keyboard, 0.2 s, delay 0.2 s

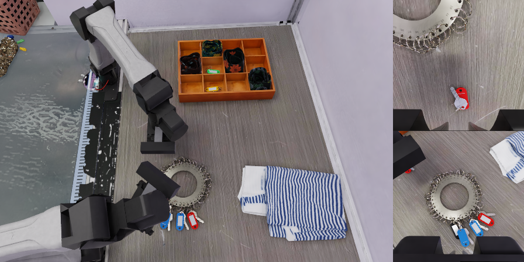R -109 693 123, 34 83 45, 79 1 -61, 10. L -107 763 415, -2 100 3, -100 -2 -1, 29. Camera 832, 0 89 45, 100 0 0

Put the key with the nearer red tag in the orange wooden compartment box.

L> a1 f13 s6 q3 z16
